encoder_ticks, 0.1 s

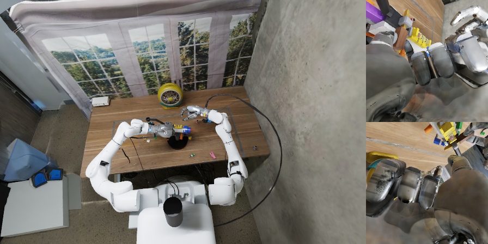R joints -33 -33 -10 -105 -9 -8 56, 580 -72 289, -16 68 -71, -98 -18 6, 18, tips -34 -151 236, -33 -177 236, -11 -149 138, 8 -150 135, 27 -154 126. L joints 15 51 37 -113 109 -55 31, 532 22 221, 73 -23 -65, -20 -97 12, 13, tips -49 156 230, -49 178 231, -27 152 133, -6 155 129, 17 164 122. Camera -182 -35 1406, 55 -3 -84, -7 -100 -1
1674,1678,1932,854,1941,1961,2684,18,-34,-151,236,-33,-177,236,-11,-149,138,8,-150,135,27,-154,126,2214,2625,2472,757,3289,1417,2396,13,-49,156,230,-49,178,231,-27,152,133,-6,155,129,17,164,122

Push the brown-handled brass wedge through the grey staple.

1674,1678,1932,854,1941,1961,2684,20,-34,-152,236,-33,-176,236,-11,-149,138,8,-150,135,27,-154,126,2214,2624,2474,760,3294,1418,2399,22,-51,153,231,-50,179,231,-27,152,133,-6,155,129,17,164,122
